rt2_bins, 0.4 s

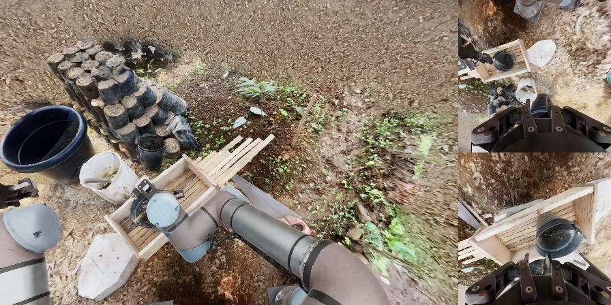R 391 169 289, 51 20 -84, -27 96 6, 40. L 314 460 538, 41 10 -91, -38 92 -7, 40. Camera 4 -24 1112, 56 -6 -83, -12 -99 0

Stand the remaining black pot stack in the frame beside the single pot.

0 128 128 128 128 128 128 139 128 128 128 128 128 128 139
